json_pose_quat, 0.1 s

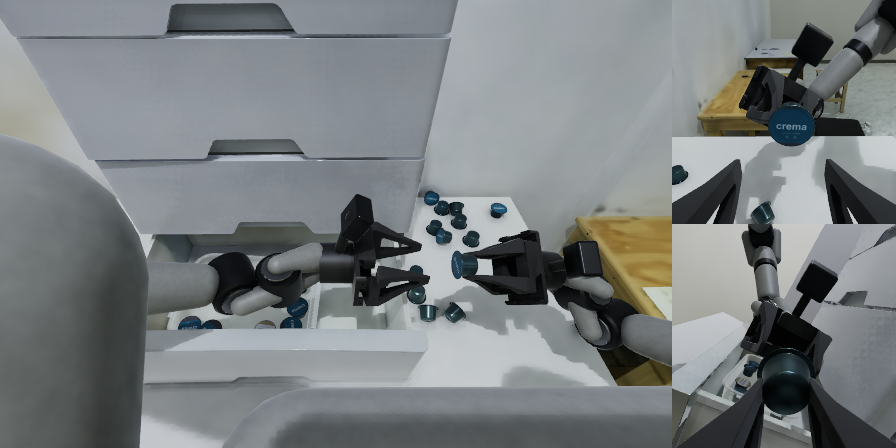R 342 -129 218, -10 97 23, 87 -2 49, 27. L 347 -53 220, 1 -100 -2, -100 -1 0, 54. Base. Camera 64 61 589, 70 0 -72, 0 -100 0
{"right": {"position": [0.342, -0.129, 0.218], "rotation": [0.426, -0.280, -0.555, -0.657], "gripper": 0.027}, "left": {"position": [0.347, -0.053, 0.220], "rotation": [0.492, 0.507, -0.503, 0.498], "gripper": 0.054}, "base": [0.000, 0.000, 0.000]}

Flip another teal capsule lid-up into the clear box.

{"right": {"position": [0.343, -0.129, 0.219], "rotation": [0.427, -0.279, -0.551, -0.661], "gripper": 0.024}, "left": {"position": [0.346, -0.059, 0.220]}, "base": [0.000, 0.000, 0.001]}
